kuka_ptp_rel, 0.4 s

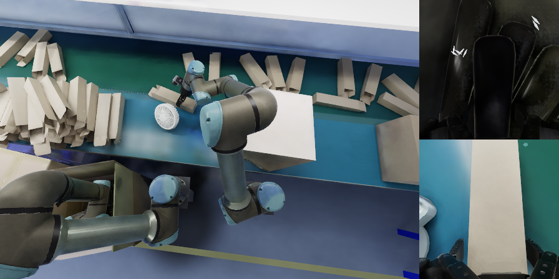R joints 112 -54 95 -139 -70 136, 539 241 30, -2 36 -93, 93 -34 -15, 81. L joints 185 -49 132 -158 -107 63, -88 564 -155, 30 -22 -93, -52 78 -35, 64. Camera -40 34 972, 34 2 -94, 7 -100 1

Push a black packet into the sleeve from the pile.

R: PTP_REL {A1 0.00, A2 0.00, A3 -0.09, A4 0.06, A5 0.00, A6 0.00}
R: GRIP(68.0)
L: PTP_REL {A1 0.02, A2 0.07, A3 0.05, A4 -0.15, A5 -0.03, A6 0.00}
L: GRIP(23.3)
